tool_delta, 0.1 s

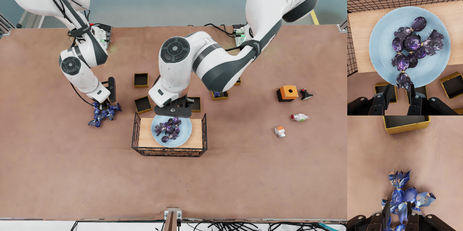R -377 859 386, 0 100 0, 17 0 -99, 31. L 0 678 285, -1 100 0, -99 -1 12, 35. Camera 934, -2 94 35, 100 2 0

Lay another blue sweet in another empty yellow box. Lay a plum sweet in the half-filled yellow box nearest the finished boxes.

R512501509500500500499 L500501502500500500499
